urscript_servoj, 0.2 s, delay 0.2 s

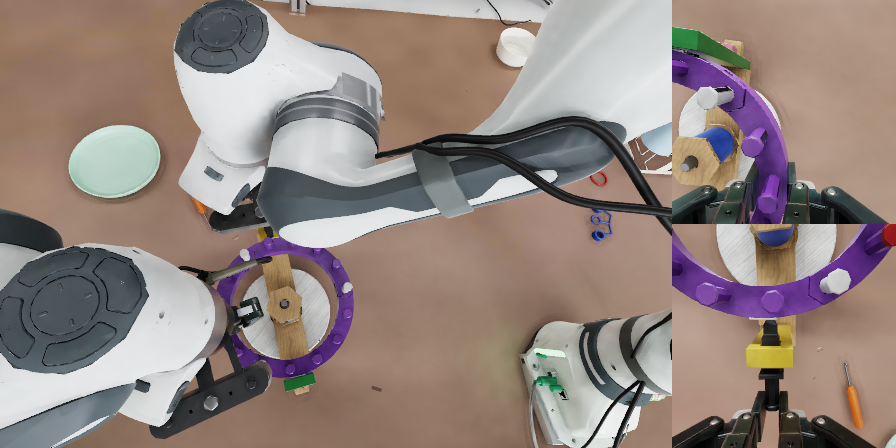R joints 42 25 28 -105 -23 129 -111, 272 67 169, 11 1 -99, -22 98 -1, 15. L joints -22 -25 -66 -152 -30 141 96, 58 112 154, 7 -4 -100, -37 92 -7, 25. Camera -3 7 706, 38 -11 -92, -4 -99 10
servoj([0.7330, 0.4290, 0.4913, -1.8310, -0.3954, 2.2449, -1.9286]) # right
rq_move(211) # right
servoj([-0.3866, -0.4290, -1.1458, -2.6599, -0.5180, 2.4563, 1.6709]) # left
rq_move(182) # left

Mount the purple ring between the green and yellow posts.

servoj([0.7326, 0.4259, 0.4883, -1.8329, -0.3997, 2.2469, -1.9244]) # right
rq_move(254) # right
servoj([-0.4054, -0.4497, -1.1534, -2.6675, -0.5239, 2.4590, 1.6312]) # left
rq_move(253) # left
